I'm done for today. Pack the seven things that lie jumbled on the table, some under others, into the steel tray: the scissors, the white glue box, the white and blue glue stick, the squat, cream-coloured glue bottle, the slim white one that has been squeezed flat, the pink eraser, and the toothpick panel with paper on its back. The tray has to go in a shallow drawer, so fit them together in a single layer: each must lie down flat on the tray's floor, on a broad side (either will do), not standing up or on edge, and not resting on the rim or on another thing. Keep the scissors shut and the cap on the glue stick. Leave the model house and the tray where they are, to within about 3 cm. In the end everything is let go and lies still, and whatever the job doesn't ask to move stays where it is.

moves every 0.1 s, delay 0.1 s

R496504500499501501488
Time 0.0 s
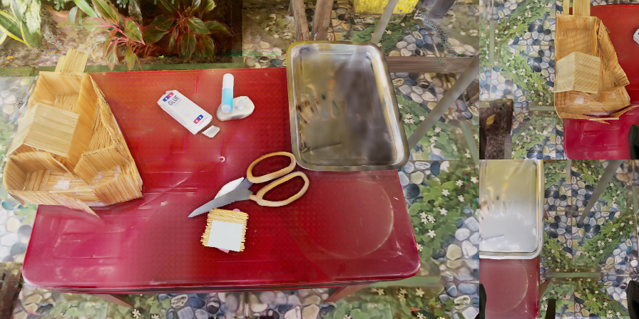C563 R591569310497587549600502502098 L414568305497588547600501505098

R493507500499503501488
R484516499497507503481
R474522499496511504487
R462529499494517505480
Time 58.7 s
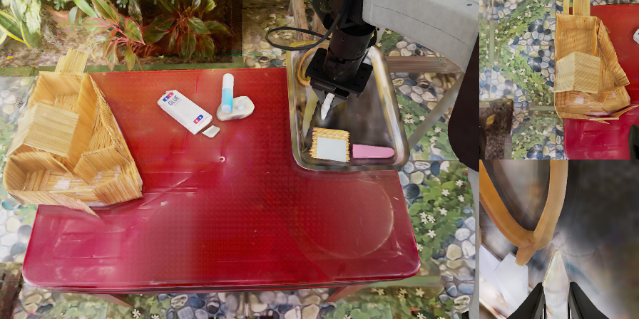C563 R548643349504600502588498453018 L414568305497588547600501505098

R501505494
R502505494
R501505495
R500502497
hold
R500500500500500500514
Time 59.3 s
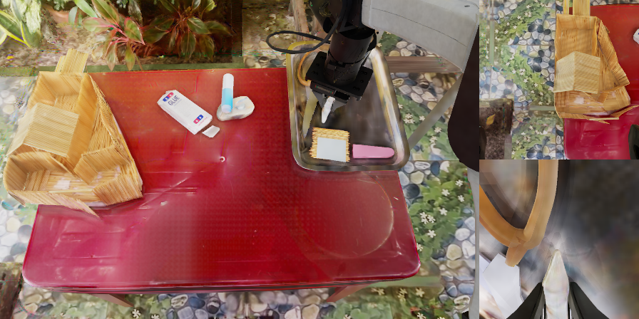C563 R549644348504600501588497452018 L414568305497588547600501505098

R500500500500500500508
hold
hold
hold
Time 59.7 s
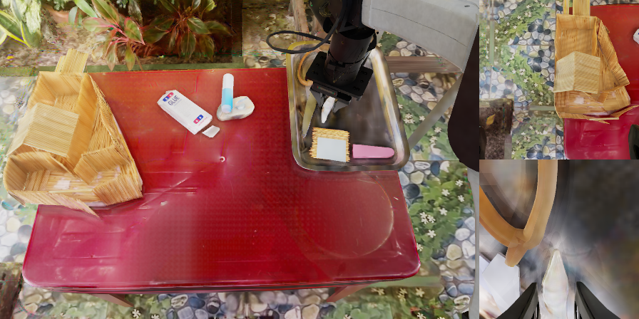C563 R549644348504600501588497452027 L414568305497588547600501505098

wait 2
R500495499
R500489500
R500477500
R500464500
R496455501501499500500
R492451500501498500500
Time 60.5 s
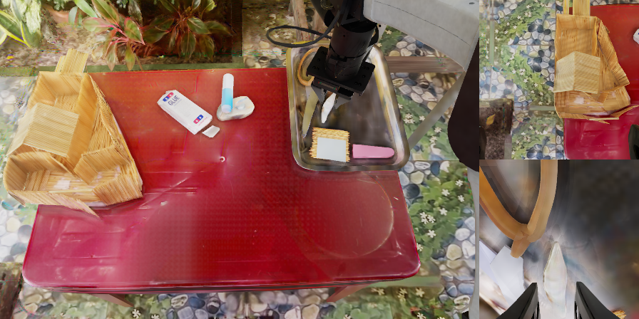C563 R548638349504600501588497452027 L414568305497588547600501505098

R482457498502494500500
R471464497503491500500
R453478496505486499505
R441488498506483498505
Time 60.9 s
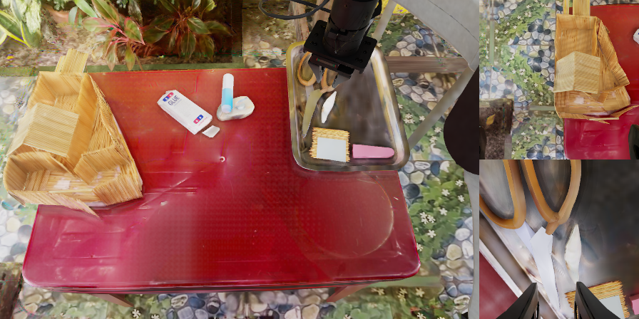C563 R543628351502600506589501455028 L414568305497588547600501505098

R433497502508481497509
R430500505510480496506
R434498507513480496509
R439495508516481497506
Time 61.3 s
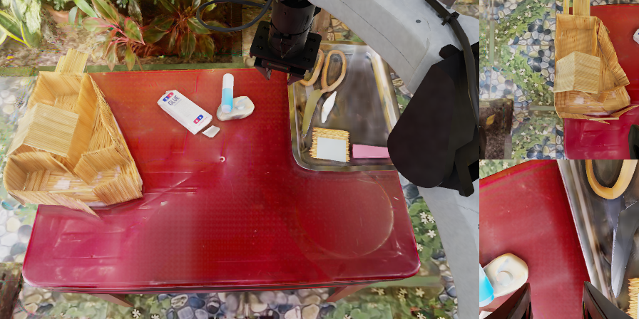C563 R516628352499599516597505476039 L414568305497588547600501505098

R451496507515484497509
R459497510515487498506
R470499513513491499500
R479500512511493499500
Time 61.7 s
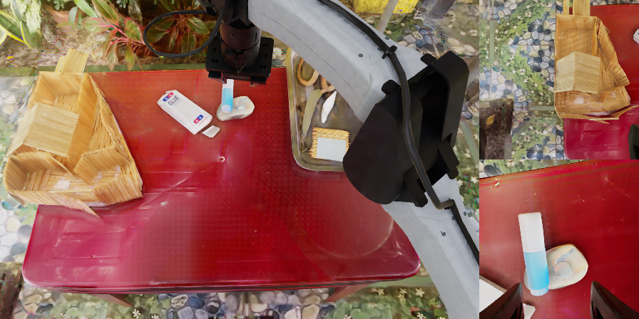C563 R502629351498597525599505490048 L414568305497588547600501505098

R488497511509496499500
R492494510507497500500
R495495507506498499500
R495495505505498499500
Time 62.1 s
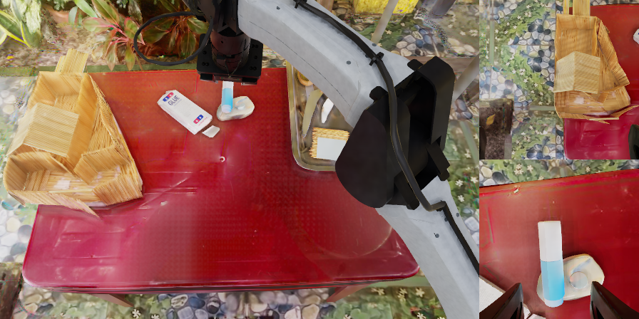C563 R499630353497596529600506493048 L414568305497588547600501505098

R496496505504498499500
R496496504504498499500
R496496503503498499500
R496496502503498500500
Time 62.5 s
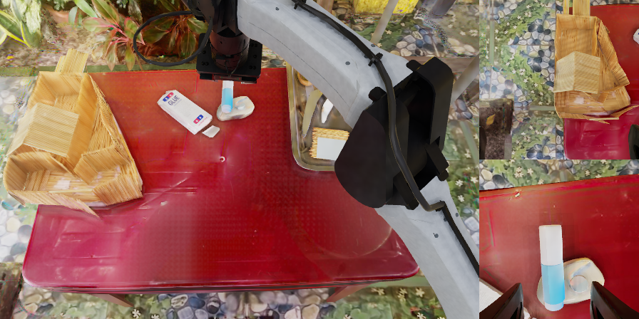C563 R499630353497595531600505494048 L414568305497588547600501505098

R497496502
R499498501
R501496500
R501497500
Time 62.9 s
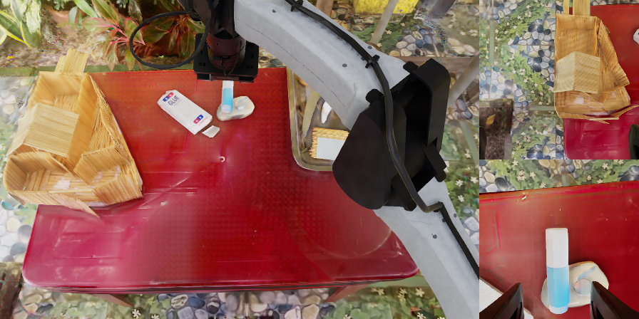C563 R498630354497594533600505496048 L414568305497588547600501505098

R501497499
R501495500
R501494500
R500492501
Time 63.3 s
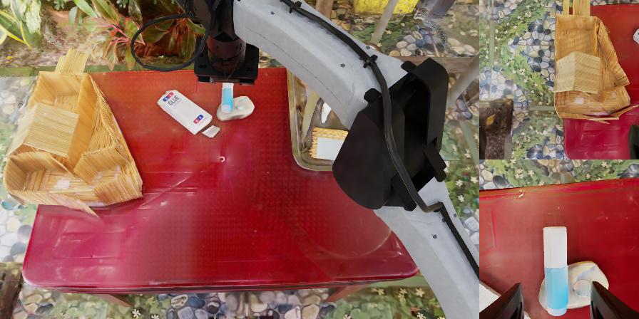C563 R498631354498595532600504496048 L414568305497588547600501505098

R500492501
R500491501
R500491501
R500492501
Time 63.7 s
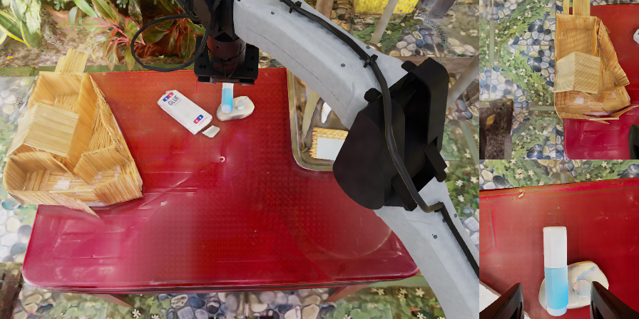C563 R498630354497595532600504496048 L414568305497588547600501505098

R500495500
hold
hold
hold
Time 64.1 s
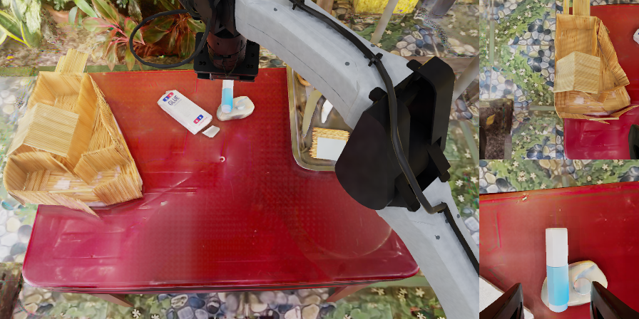C563 R498629354497594533600505496048 L414568305497588547600501505098

hold
R499513500498501499500
R498526499497501498500
R498534499496501497500
R499546498494500496500
R499548498494500495500
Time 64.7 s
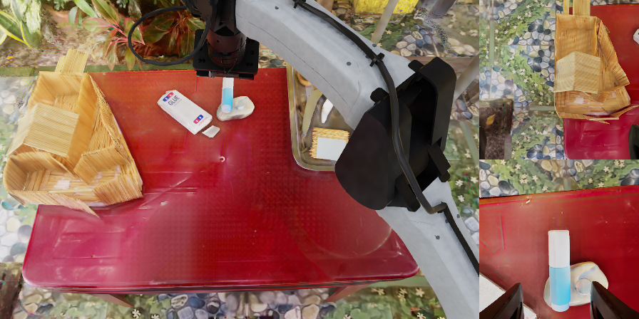C563 R498628354496594534600506496048 L414568305497588547600501505098

R499547498494500496500
R499540498495501496500
R499533498496501497500
R499530498496500498500
